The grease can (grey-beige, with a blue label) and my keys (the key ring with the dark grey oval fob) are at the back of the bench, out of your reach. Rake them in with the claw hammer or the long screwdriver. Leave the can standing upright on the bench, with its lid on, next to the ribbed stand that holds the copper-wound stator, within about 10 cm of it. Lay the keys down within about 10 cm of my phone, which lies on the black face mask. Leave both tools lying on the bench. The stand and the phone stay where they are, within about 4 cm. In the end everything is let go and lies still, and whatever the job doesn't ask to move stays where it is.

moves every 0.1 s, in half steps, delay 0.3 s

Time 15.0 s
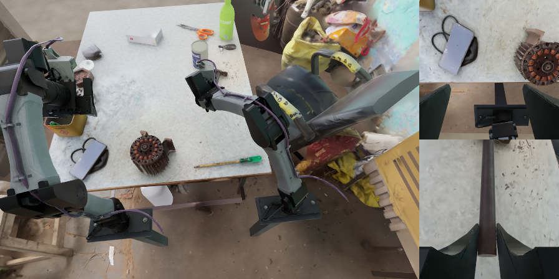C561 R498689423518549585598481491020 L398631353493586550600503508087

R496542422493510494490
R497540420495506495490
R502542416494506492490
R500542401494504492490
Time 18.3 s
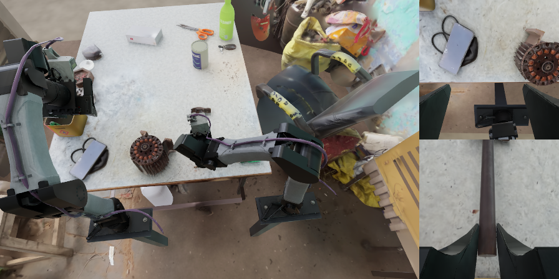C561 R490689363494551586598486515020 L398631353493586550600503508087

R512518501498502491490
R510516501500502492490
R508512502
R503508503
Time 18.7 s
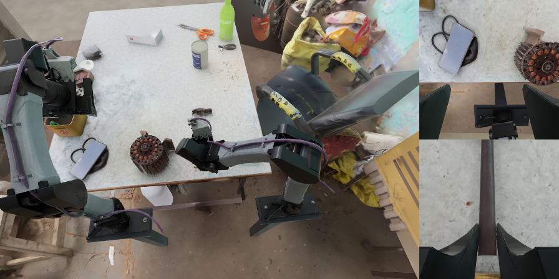C561 R492692361495552585597482517020 L398631353493586550600503508087

R503504503
hold
hold
hold
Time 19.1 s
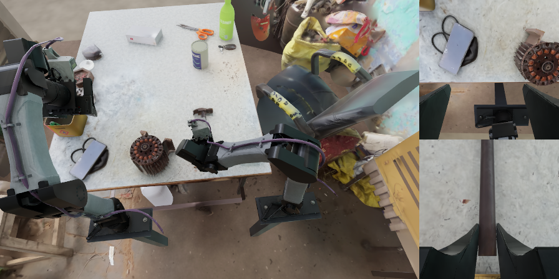C561 R493694361497552585596479516020 L398631353493586550600503508087

hold
R504504530503506505490
R508508560508514508490
R510508561506514508490
R517506567507516506490
R515504575508516508490
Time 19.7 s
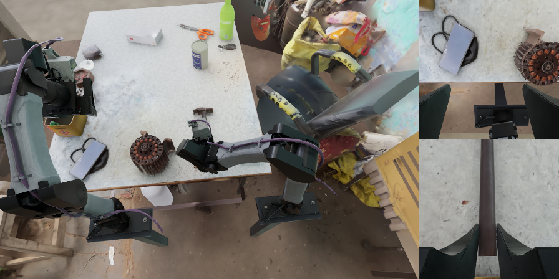C561 R493695363497551586597480515020 L398631353493586550600503508087

R514504587511518511490
R511498565508514508490
R509494567508510510490
R502490575508508515490
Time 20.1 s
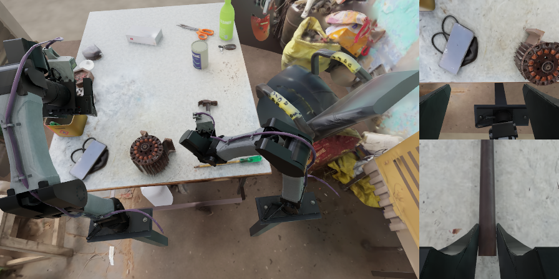C561 R496698374503548588599484505020 L398631353493586550600503508087

R506492591510508515490
R504488569508506510490
R501484571507500512490
R495480579508496515490
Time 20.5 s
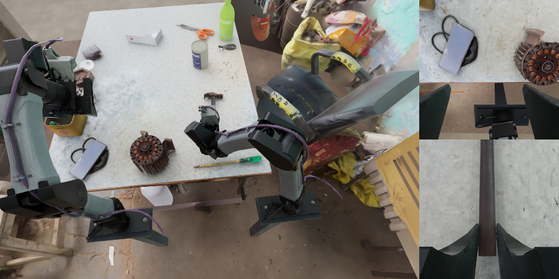C561 R500701384508545589599487498020 L398631353493586550600503508087

R499480595508496517490
R494480573505496512490
R489476578506492514490
R483474586508490517490
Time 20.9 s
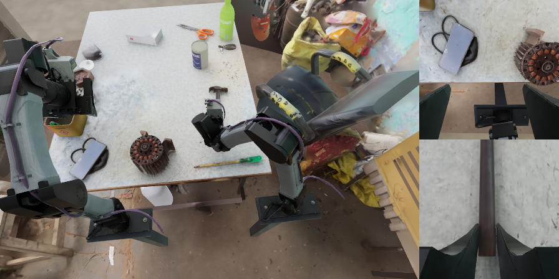C561 R504703395510542590599490494020 L398631353493586550600503508087

R483474599508488517490
R483470601506488514490
R477468593506488514490
R471466583506488514490
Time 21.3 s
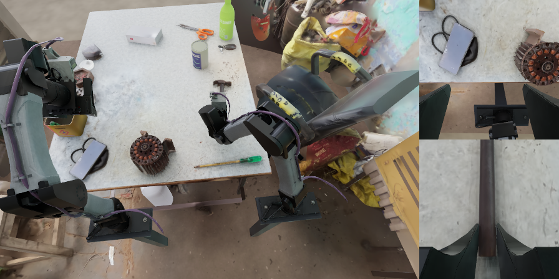C561 R508705405511542590599491493020 L398631353493586550600503508087

R468466572506488514490
R468466556506488514490
R468466549506488514490
R469466545505488512490
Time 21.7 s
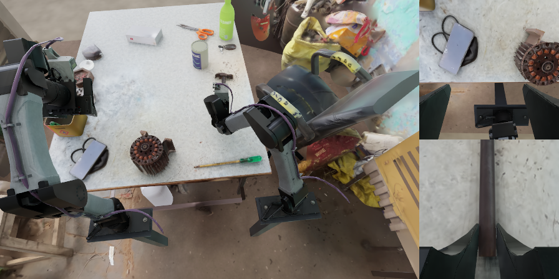C561 R510705417510542590599492493020 L398631353493586550600503508087

R468466547507488512490
R471466546506490514490
R471466544506490514490
R471466544506490514490
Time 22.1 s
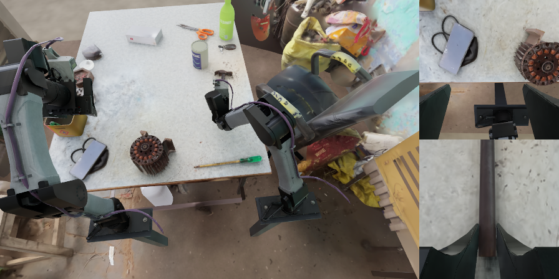C561 R510705421509542590599492494020 L398631353493586550600503508087

R471466544506490514490
R471466538507490512490
R471466531507490512490
R470466527507492512490
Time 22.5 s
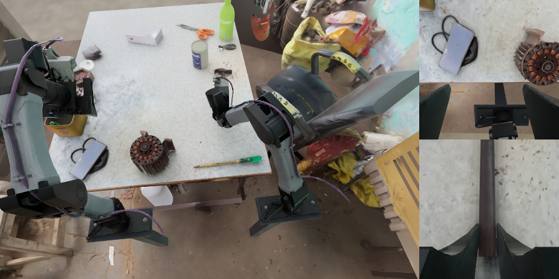C561 R510705424508542590600492495020 L398631353493586550600503508087

R470466527506492514490
R470466527506492514490
R470466527506492514490
R473468522507492512490
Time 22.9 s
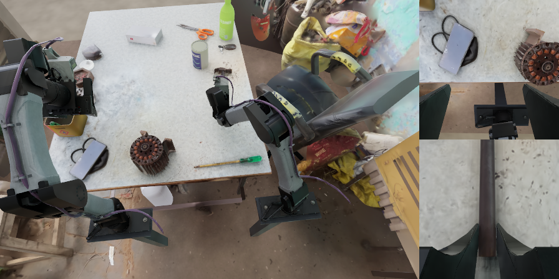C561 R510705425508542590600492495020 L398631353493586550600503508087

R477472515506494510490
R485480508504496507490
R490484506505498505490
R495488503
